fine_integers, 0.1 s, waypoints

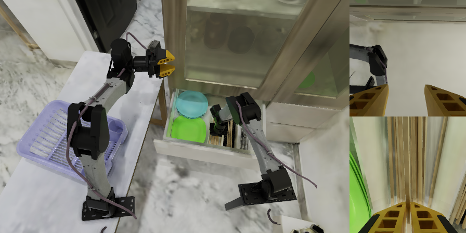R 390 -229 -314, 2 1 -100, -26 -96 -2, 3. L 440 20 291, -9 -100 0, 3 0 100, 42. Camera -87 43 860, 47 -2 -88, -9 -100 -2
39045,-22923,-31447,-30991,4153,-260,320,44033,1954,29089,15661,-446,-911,4225

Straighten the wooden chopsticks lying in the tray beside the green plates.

37839,-22821,-33363,-31193,4473,-431,0,44000,2016,29020,15667,-415,-921,4238
